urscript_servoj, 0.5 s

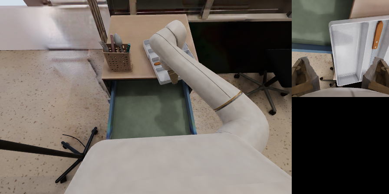R joints 18 14 17 67 -25 94 -66, 613 -125 881, 24 -19 -95, 96 19 20, 121. Camera 171 29 1454, 46 -3 -89, -6 -100 0
servoj([0.3134, 0.2430, 0.2894, 1.1716, -0.4290, 1.6360, -1.1493])
rq_move(78)

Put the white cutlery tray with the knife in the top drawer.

servoj([0.3316, 0.3606, 0.2060, 1.0254, -0.4652, 1.6232, -1.2507])
rq_move(77)
